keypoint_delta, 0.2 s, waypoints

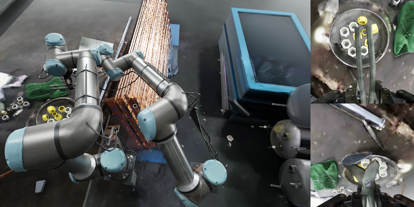R -438 828 612, -64 72 -25, 34 -3 -94, 24. L -480 793 593, -16 98 -7, -40 0 92, 34. Camera 1037, 2 86 52, 100 -2 0

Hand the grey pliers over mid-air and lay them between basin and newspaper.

R500501500507499478491500523 L501500501488500527512500471
